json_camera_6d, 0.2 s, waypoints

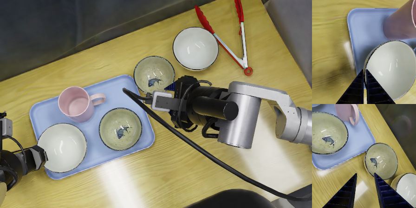R 25 -18 950, -54 -12 83, 13 -99 -6, 38. L -296 126 946, 17 -15 98, 94 -26 -20, 7. Camera 1014, 0 -25 -97
{"right": {"position": [0.025, -0.018, 0.950], "rotation": [-0.831, -0.074, -0.551, 0.127, -0.990, -0.058], "gripper": 0.038}, "left": {"position": [-0.296, 0.126, 0.946], "rotation": [-0.285, -0.954, -0.094, 0.944, -0.263, -0.201], "gripper": 0.007}}

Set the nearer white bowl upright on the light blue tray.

{"right": {"position": [0.025, -0.018, 0.950], "rotation": [-0.832, -0.075, -0.550, 0.127, -0.990, -0.057], "gripper": 0.039}, "left": {"position": [-0.297, 0.128, 0.948], "rotation": [-0.285, -0.954, -0.090, 0.944, -0.263, -0.200], "gripper": 0.000}}
